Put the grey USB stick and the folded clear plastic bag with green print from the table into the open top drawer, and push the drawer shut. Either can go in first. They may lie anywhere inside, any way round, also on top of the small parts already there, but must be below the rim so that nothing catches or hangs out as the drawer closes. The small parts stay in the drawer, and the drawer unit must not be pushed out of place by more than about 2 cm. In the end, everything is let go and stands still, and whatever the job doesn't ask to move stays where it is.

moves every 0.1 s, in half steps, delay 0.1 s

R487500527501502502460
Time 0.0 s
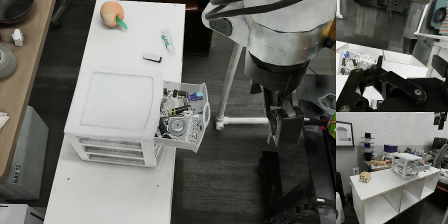C563 R535620307514599491515489402088e645547328

R473500554502504504460
R461500580501506506460
R462500572501504506467
R461498578502502508476
R455496580504502507486
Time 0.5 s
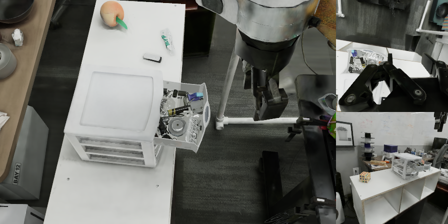C563 R531620315511599491512489401053e644547329

R450496588504502509495
R459496570504502507500
R457500575504502507500
R456504578505502506500
R451506589505504506500
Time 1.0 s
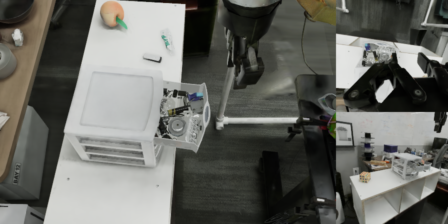C563 R526621327507599491510491401044e641547330

R460504571503502505500
R458514572503502505500
R457524575504502507500
R454532583504504509500
R464526567505502506500
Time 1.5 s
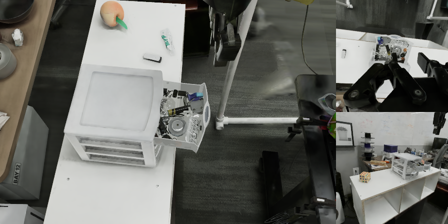C563 R519624341502600492506492401044e637548331

R468538565505502506500
R467548563505502506500
R464560567504502509500
R476550555503502505500
R478556555503502505500
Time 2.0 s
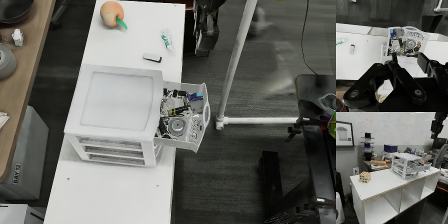C563 R512632352498600494503494400044e631549333

R478560554504502507500
R475568557504504509500
R483556546503502505500
R484560548503502505500
R480562550502502508500
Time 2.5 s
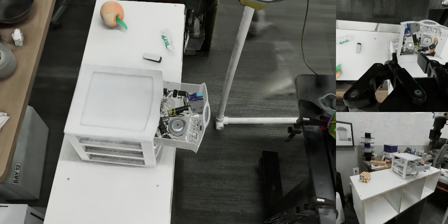C563 R508643361494600496500496400044e626550334

R477570556502504508500
R482556545501502506500
R480560546499502507500
R477562547500502509500
R473568554500504509500
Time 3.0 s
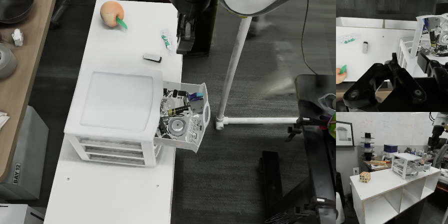C563 R504654369491600498497498400044e620552336

R481556543499504507500
R479558544499504507500
R477562547500502509500
R473568554500504509500
R479556544501502506500
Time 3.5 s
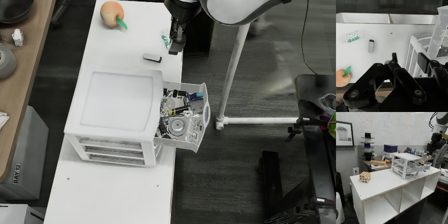C563 R501664377487599499494498400044e613554339

R477558547501502506500
R471560550502504508500
R466566557500504509500
R472552547501502506500
R469556551501502506500
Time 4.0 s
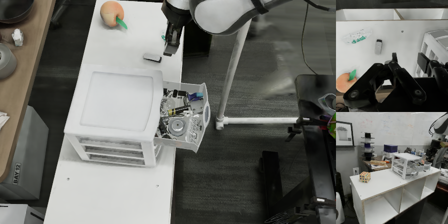C563 R498677386483599500491499400044e605559342

R464560554502504508500
R463564556501504511500
R468554547502502508500
R470550542501502506500
R469542536499502507500
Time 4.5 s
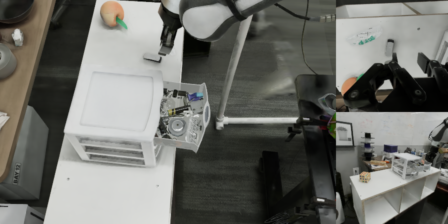C563 R495687393480598502488500401044e598565345

R469534531499500507500
R474530529499500507500
R477526525
R479520521
R480518519
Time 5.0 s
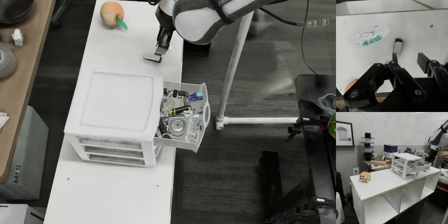C563 R492695399478597503486500401044e593570348

R481516516500500504500
R481514516
R483516515
R484512512
R486508512
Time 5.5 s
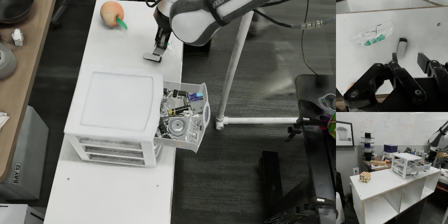C563 R490698401477597504485500401044e591572350

R488504508
R489500505
R489498505
R491498504
R492500506
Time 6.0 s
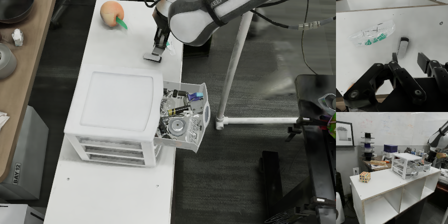C563 R490698402477597504485500401044e590573350

R496502504
R496502502
hold
hold
hold
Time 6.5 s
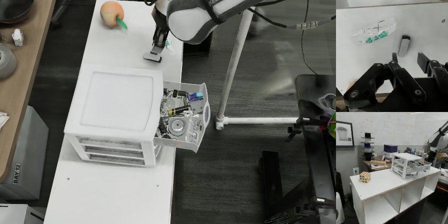C563 R489698402476597503486500401044e590574351

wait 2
R504520498500504500500
R504536498500506500500
R504546496500508500500
R504540496500508500500
R504534496500508500500
R504528496500508500500
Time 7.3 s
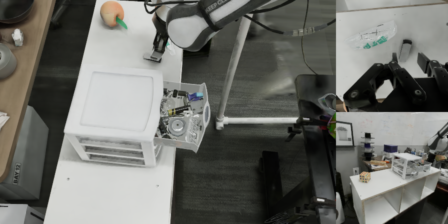C563 R489704402475597504484500401044e588576352

R502522495500508500500
R502520495500508500500
R502520495500508500500
R502520495500508500500
R502520495500508500500
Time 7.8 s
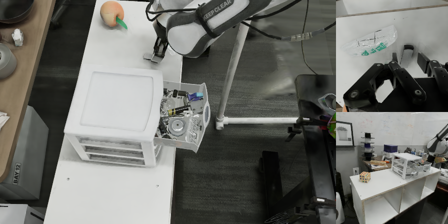C563 R489709402475597504482500402044e586578352

R502516495500506500500
R502510495
R502504495
R502500495
R500500496
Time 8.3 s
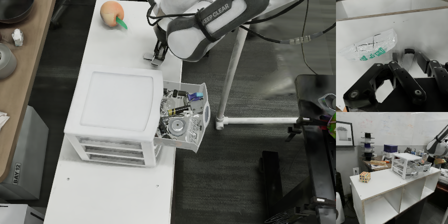C563 R489711402475597505481500402044e585579352

R502500495
R503500496
hold
hold
R504500500
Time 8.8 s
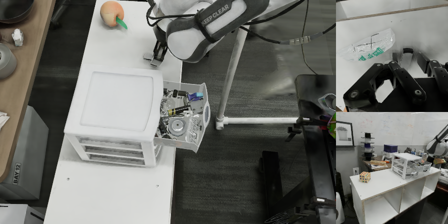C563 R489711401475597505479499402044e585579352

R505500502
R505500502
R505500502
R504498503
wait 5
R502498499500500500460
R502498499500500500460
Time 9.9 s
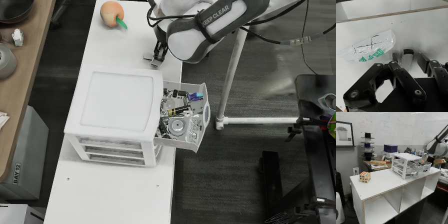C563 R489711401475597505479500402043e585579352

R502498499500500500460
R502498499500500500467
R502498499500500500476
R502498499500500500483
R502498499500500500483
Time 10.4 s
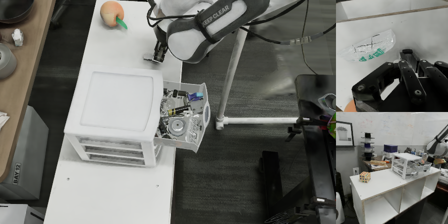C563 R489711401475597505479500402017e585579352

R502498499500500500483
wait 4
R503454487
R505408475
R514372453
R527352428496498497490
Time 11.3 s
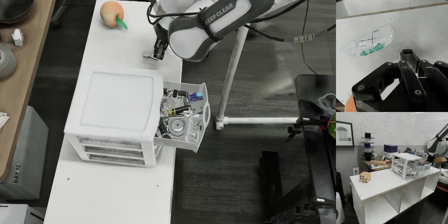C563 R489705401474596507479501402016e588576350

R538348414496496496490
R546352408496496496490
R548358409496496496490
R548362412496496497490
R551378401
